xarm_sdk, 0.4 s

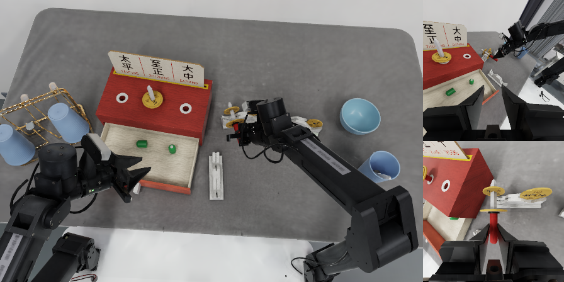R 355 -90 84, 36 46 -81, 31 -88 -36, 16. L 203 149 213, 49 -72 -49, -67 -67 32, 35. Camera -1 -8 876, 38 0 -92, 5 -100 2
right.set_servo_cartesian([355.0, -90.5, 83.9, -156.2, -27.5, 7.6])
right.set_gripper_position(150)
left.set_servo_cartesian([203.1, 148.8, 213.0, 146.7, -54.0, -17.0])
left.set_gripper_position(327)

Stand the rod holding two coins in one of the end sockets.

right.set_servo_cartesian([333.0, -58.4, 110.1, -152.3, -43.8, 3.4])
right.set_gripper_position(0)
left.set_servo_cartesian([244.1, 135.6, 242.3, 156.8, -40.5, -13.5])
left.set_gripper_position(335)
